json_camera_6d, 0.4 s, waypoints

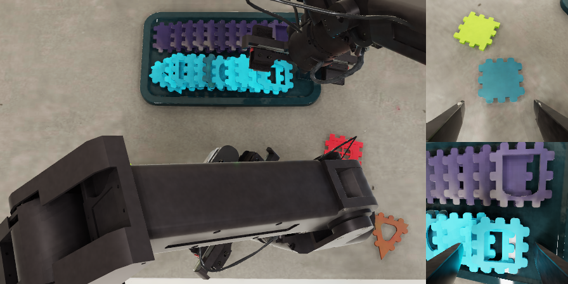R 97 -105 768, -31 16 94, 95 13 29, 65. L -12 80 681, -55 -2 83, 54 -77 34, 64. Camera 701, 0 -37 -93
{"right": {"position": [0.097, -0.105, 0.768], "rotation": [0.071, -0.978, 0.195, 0.948, 0.127, 0.292], "gripper": 0.065}, "left": {"position": [-0.012, 0.080, 0.681], "rotation": [-0.635, -0.637, -0.437, 0.538, -0.770, 0.342], "gripper": 0.064}}

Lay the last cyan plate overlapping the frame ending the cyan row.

{"right": {"position": [0.098, -0.112, 0.750], "rotation": [0.066, -0.977, 0.205, 0.946, 0.127, 0.299], "gripper": 0.065}, "left": {"position": [-0.037, 0.072, 0.705], "rotation": [-0.649, -0.603, -0.464, 0.524, -0.796, 0.302], "gripper": 0.064}}
